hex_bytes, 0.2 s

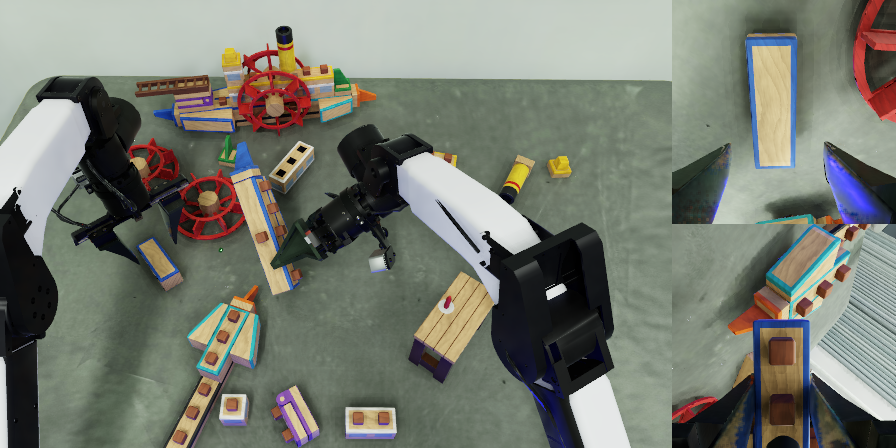R -70 609 380, -80 52 -30, -22 -72 -66, 31. L -266 650 424, 17 96 -20, 79 -1 61, 56. Camera 708, 0 81 58, 100 0 0

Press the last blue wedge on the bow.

7F48028017F980A7FBFFF8068087FD800800800581
